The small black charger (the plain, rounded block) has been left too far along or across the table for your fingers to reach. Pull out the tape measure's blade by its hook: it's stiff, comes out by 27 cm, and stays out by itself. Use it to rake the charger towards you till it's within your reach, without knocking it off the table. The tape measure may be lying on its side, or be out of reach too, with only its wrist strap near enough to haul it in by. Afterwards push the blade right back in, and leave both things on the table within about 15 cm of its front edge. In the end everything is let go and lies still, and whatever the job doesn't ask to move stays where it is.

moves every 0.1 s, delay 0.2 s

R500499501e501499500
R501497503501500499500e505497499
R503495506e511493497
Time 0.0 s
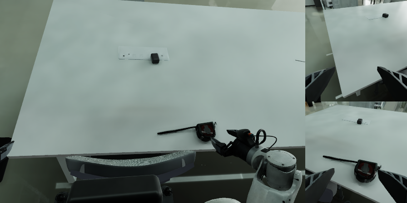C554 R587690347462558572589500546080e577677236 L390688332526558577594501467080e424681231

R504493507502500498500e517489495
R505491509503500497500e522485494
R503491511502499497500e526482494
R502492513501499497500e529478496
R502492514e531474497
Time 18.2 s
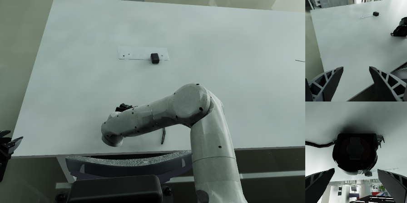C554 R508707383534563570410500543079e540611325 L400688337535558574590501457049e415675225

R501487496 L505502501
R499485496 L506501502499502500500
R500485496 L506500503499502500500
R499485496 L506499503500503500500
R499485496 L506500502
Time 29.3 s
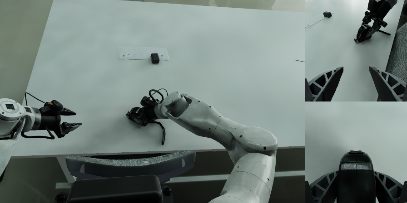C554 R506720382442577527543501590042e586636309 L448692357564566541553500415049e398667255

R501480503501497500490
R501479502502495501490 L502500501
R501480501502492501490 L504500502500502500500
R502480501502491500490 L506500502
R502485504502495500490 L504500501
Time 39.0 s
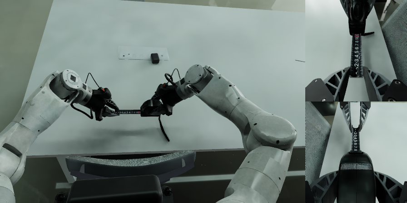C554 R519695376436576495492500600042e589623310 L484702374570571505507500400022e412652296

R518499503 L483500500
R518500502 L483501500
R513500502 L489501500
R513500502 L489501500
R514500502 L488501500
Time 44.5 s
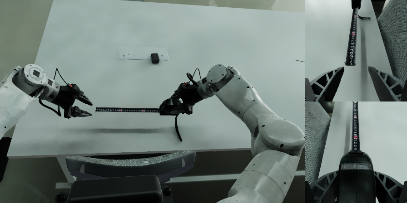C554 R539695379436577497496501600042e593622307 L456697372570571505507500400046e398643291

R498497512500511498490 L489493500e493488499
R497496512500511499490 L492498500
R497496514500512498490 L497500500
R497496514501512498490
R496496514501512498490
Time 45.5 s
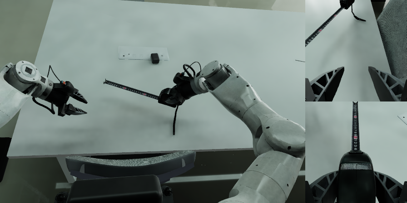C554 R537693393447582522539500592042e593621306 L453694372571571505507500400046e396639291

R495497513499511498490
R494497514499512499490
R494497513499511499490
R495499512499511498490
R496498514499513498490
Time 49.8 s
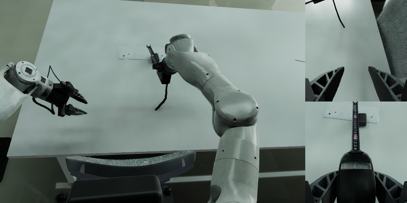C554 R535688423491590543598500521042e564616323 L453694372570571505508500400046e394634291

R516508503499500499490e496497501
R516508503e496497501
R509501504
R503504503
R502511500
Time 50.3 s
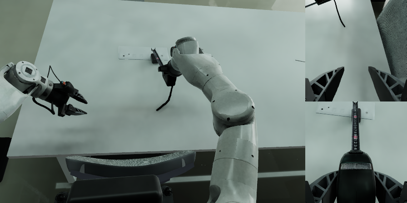C554 R541691424491590542598500521042e564616323 L453694372570571505508500400046e394634291

R503513499
R503510493
R503507489
R503504489
R506500490e515488495
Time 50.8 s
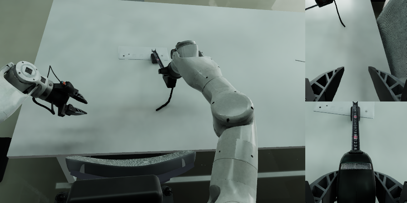C554 R541696422491590542598499522042e565616322 L453694372570571505508500400046e394634291

R505499487e517486494
R506497485
R505498488
R506499490
R505499490
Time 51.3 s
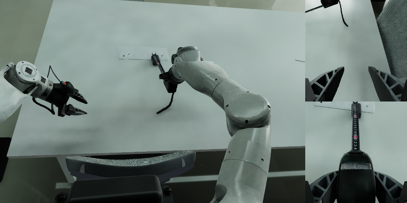C554 R542696416491590542598499522042e573613319 L453694372570571505508500400046e394634291

R504499489
R504499490
R503499491
R503499492
R503499493e505492496
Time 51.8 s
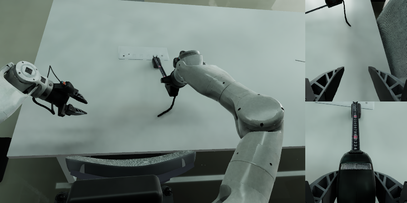C554 R544696411491590542598499521042e578611317 L453694372570571505508500400046e394634291

R503499494e504492497
R502498495
R502498495
R503499495
R502500495
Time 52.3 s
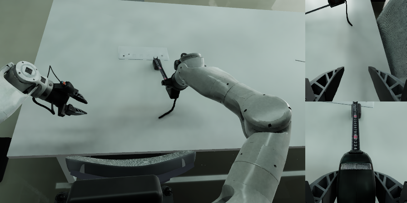C554 R544695408491590542598500521042e581609315 L453694372570571505508500400046e394634291

R502500495
R502500495
R502500497
R502500497
R502500496
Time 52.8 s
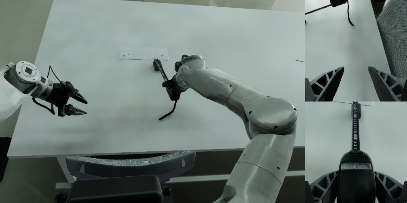C554 R545695406491590542598500521042e583608314 L453694372570571505508500400046e394634291

R502500495
R502500495
R502500495
R502500497
R501500498
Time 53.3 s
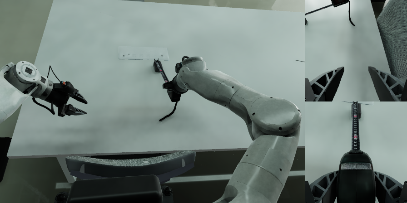C554 R545695404491590542598500521042e585608313 L453694372570571505508500400046e394634291

hold
hold
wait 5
R502499498
R503499495
R505499491
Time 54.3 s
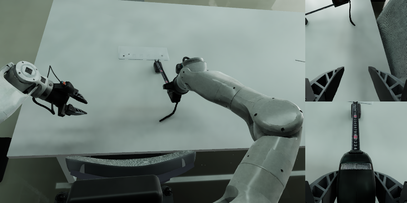C554 R546695403491590542598500521042e586608312 L453694372570571505508500400046e394634291

R506499488
R506499489499500499490
R507498489
R507497488499499500490
R507497489
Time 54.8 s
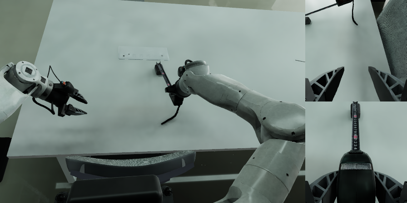C554 R548695398492591542598499521042e590607309 L453694372570571505508500400046e394634291

R508496490499498500490
R508496489
R507496490499498500490
R508495489498498499490
R508494489498498499490
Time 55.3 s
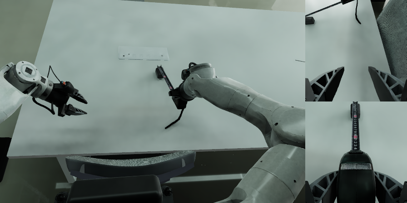C554 R551693392491591540597500524042e594606305 L453694372570571505508500400046e394634291

R508495491
R508495491498499500490
R508495489498498500490e505492493
R507495490498498499490e504491493
R507492492499498499490
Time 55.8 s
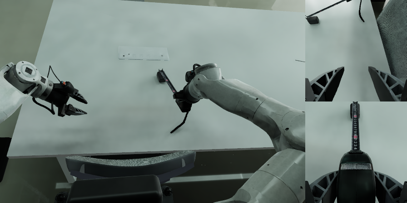C554 R555692386490593536596500527042e598604301 L453694372570571505508500400046e394634291

R507493491499498500490
R509495490498498500490
R509495490498498499490
R509494490498498499490e503491493
R508494490e503489493
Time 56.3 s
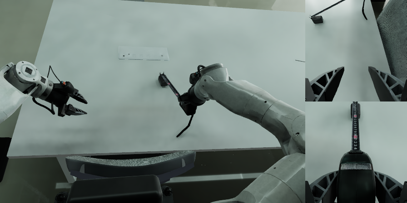C554 R559689382490594533595499530042e600602297 L453694372570571505508500400046e394634291

R508491492499498499490
R506491491498498499490
R506494491
R506495490498499499490
R507494488e502489493
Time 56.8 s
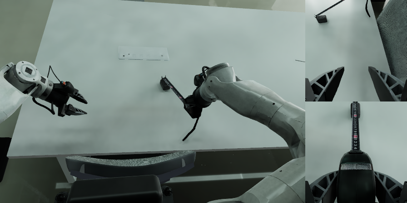C554 R562686377491595529594499533042e602599293 L453694372570571505508500400046e394634291

R506495489498499499490e500487494
R504490491498499499490
R502489491
R504494490498500500490
R504495489498500500490e499488494
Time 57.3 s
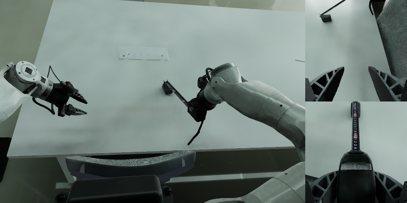C554 R565683371492596526594499534042e604595290 L453694372570571505508500400046e394634291

R505494488497500499490e497484495
R504491489498499498490
R502491491498499499490
R504493488e499488493
R504494490498500499490e496484494
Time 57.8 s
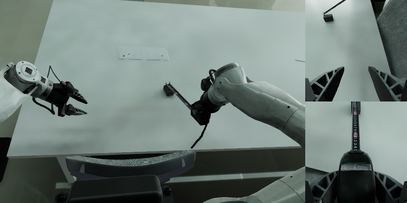C554 R567680365493597521594500534042e604591286 L453694372570571505508500400046e394634291

R503490491498500498490
R503490490
R504493490498500499490
R504493490498500499490e494483495
R505494489498500499490e491478495
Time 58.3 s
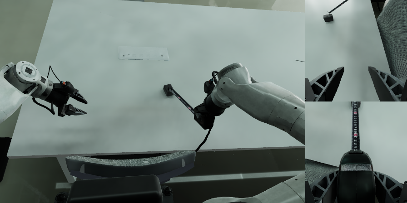C554 R569678359494598517594500534042e604587283 L453694372570571505508500400046e394634291

R504490490498499498490
R503489492
R504492489498499499490
R504493489497500499490e490481495
R504493490e486476496
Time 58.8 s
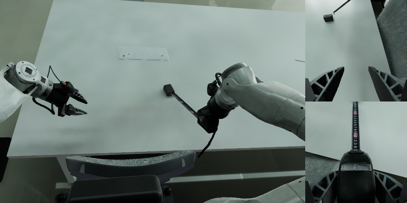C554 R571675353496599513594500534042e602581280 L453694372570571505508500400046e394634291

R507490489498499497490
R505491491498499498490
R504493490498500498490e489483496
R505493488497500498490e486479495
R506491490497499497490
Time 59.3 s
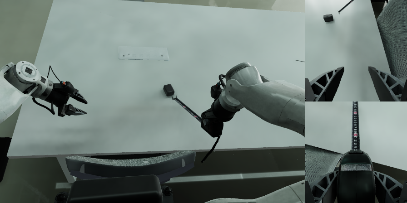C554 R573673348496600509594501534042e599575277 L453694372570571505508500400046e394634291

R506492491
R506494488497500499490e487483494
R504494489497500499490e482479497
R508492491498500496490
R506493490498500498490
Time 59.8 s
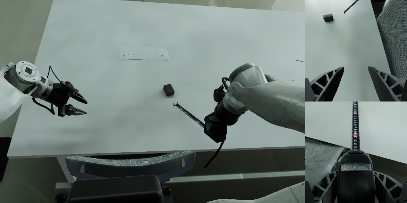C554 R575669342498600504594501534042e594568274 L453694372570571505508500400046e394634291

R505494489497500499490e485485497
R504495493e479482500
R507495493498500497490
R505496493498500497490
R504496492e482487500
